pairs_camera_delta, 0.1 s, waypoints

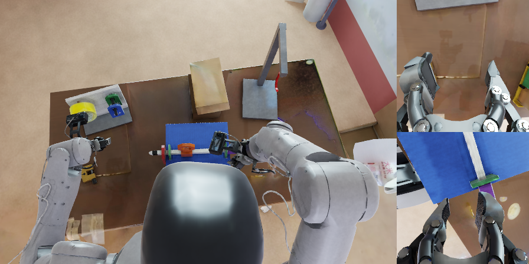R 113 86 1044, -39 24 89, 31 -88 37, 39. L -365 41 1133, 3 -9 100, 97 -24 -5, 71. Camera 1224, 1 -35 -93

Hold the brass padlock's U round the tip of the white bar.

R: position x=-10 y=+9 z=-4 rotation rx=-0.6 ry=-0.7 rz=+5.0 grip=+1 | L: position x=-20 y=+26 z=+11 rotation rx=-5.8 ry=-0.4 rz=-1.4 grip=+1
